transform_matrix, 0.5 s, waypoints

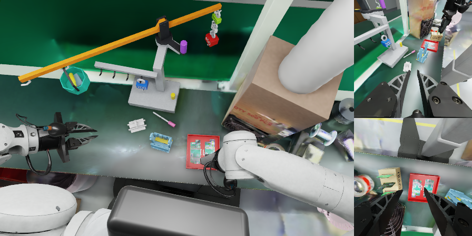R 207 -120 123, 5 1 -100, -22 97 0, 56. L 211 294 187, 38 -66 -64, -87 -50 0, 21. Camera 107 6 907, 27 5 -96, 20 -98 0
right matrix: -0.974 -0.223 0.047 0.207 -0.223 0.975 0.007 -0.120 -0.048 -0.004 -0.999 0.123; gripper: 0.056
left matrix: 0.322 -0.866 0.381 0.211 -0.557 -0.499 -0.664 0.294 0.765 0.001 -0.644 0.187; gripper: 0.021

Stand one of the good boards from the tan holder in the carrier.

right matrix: -0.951 -0.297 -0.084 0.208 -0.296 0.955 -0.025 -0.204 0.087 0.001 -0.996 0.119
left matrix: 0.322 -0.867 0.381 0.212 -0.557 -0.499 -0.665 0.294 0.766 0.002 -0.643 0.188
